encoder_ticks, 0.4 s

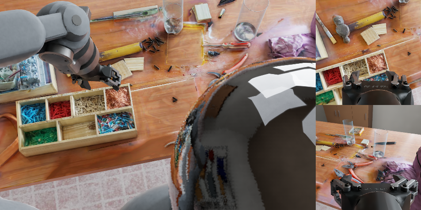R joints -120 72 71 135 20 -31 -38, 309 -339 154, 79 23 -57, 29 -96 1, 102. L joints 131 50 -73 -109 -157 35 -37, 418 127 134, 7 -14 -99, -30 -95 11, 69. Camera -18 79 1009, 38 -8 -92, -20 -98 0
686,2866,2857,3579,2271,1690,1618,102,3543,2613,1213,808,262,2442,1625,69

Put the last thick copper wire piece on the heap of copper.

686,2866,2857,3579,2271,1690,1618,102,3505,2568,1239,774,291,2445,1668,102
